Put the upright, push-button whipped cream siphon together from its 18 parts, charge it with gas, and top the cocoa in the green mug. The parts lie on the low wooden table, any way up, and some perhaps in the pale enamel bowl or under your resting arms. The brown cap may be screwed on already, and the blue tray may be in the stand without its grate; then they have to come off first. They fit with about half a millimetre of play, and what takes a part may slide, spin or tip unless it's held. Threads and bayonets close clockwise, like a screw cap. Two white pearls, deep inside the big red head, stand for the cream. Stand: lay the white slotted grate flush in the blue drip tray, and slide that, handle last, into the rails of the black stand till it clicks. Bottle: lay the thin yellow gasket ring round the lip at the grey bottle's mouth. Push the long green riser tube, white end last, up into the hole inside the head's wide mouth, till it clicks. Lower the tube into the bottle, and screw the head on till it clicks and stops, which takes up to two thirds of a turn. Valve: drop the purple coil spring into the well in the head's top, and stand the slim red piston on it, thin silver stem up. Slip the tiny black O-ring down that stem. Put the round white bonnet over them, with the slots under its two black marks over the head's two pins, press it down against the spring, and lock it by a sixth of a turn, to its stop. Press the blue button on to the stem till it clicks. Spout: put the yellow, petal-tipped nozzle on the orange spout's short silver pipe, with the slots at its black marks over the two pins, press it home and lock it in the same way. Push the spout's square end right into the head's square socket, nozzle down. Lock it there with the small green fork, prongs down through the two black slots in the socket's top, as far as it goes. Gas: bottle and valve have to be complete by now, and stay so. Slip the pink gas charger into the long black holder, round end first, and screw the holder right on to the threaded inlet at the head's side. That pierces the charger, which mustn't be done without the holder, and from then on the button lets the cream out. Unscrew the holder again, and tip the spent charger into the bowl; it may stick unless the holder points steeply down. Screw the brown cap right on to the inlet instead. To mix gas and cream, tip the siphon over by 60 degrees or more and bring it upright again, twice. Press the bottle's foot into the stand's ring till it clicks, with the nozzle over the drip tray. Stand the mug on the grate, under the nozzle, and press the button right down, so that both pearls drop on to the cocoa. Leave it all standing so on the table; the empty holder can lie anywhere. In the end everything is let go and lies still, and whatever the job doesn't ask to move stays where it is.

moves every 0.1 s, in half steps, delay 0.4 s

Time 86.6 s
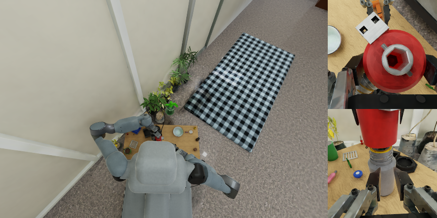C565 R502836316424533557560500580022e611756223 L492822320535588467432500427070e382736315

L499502502499498497490
L499502502
L499508504
L499512502
L500516500
L501518498
L500518500
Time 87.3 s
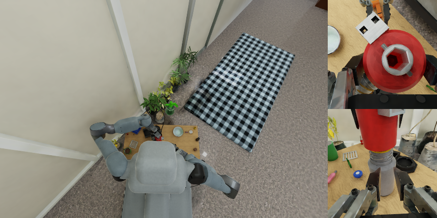C565 R502836316424533557560500580022e611756223 L492823320536587467432501427070e382737314

L500520500
L500520500
L500518500
L497514501
L499514502
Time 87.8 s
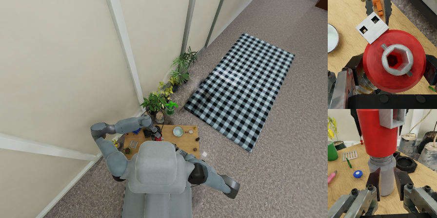C565 R502836316424533557560500580022e611756223 L492827320537587467432501427070e383738314

L500516500
L500518500
L498518499
L496518501
L493518502
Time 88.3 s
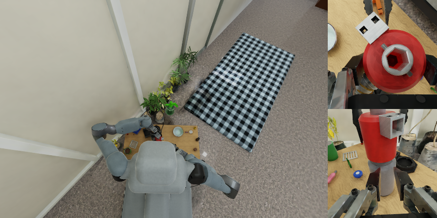C565 R502836316424533557560500580022e611756223 L493830320537587466432501427070e384739314

L493518502
L493518502
L493518502
L493518502
L493518502
L494518500
L494518500
L493518502
L493518502
L494518500
L494510500
L493502502
L493502502499498502532
L493504502499500502532
L496502501500500500529
L496502501500500500512
L496502501
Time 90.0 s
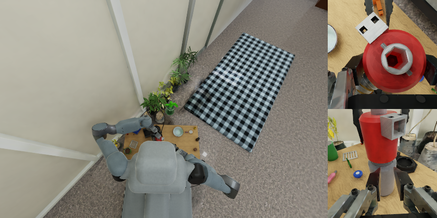C565 R502836316424533557560500580022e611756223 L493830320537587466432501427072e384739314

L496502499
L496502499
L496502499
L496502501
L496502501
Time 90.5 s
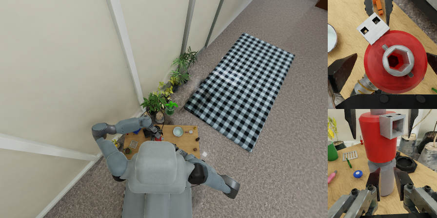C565 R502836316424533557560500580022e611756223 L492830320537587466432501427101e383738314

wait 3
L484476511
L471448524
L469430538
L471428537
L469430538500496500500
L466430539497492501500
L470446539492484499491
L475462538489478501491
L474482529487476502493
